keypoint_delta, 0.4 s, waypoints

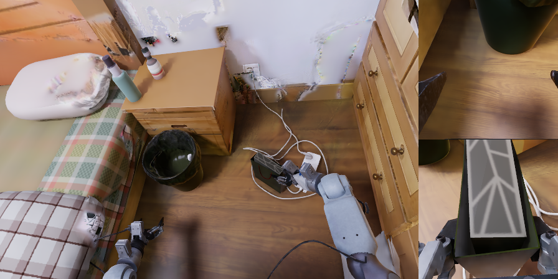R 40 1014 469, -61 57 55, 67 0 74, 48. L -510 953 283, 0 56 83, 100 2 -1, 101. Camera 1186, -21 81 55, 97 26 0

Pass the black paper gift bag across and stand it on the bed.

R500482500529500531471500468 L525499512527488491529493519
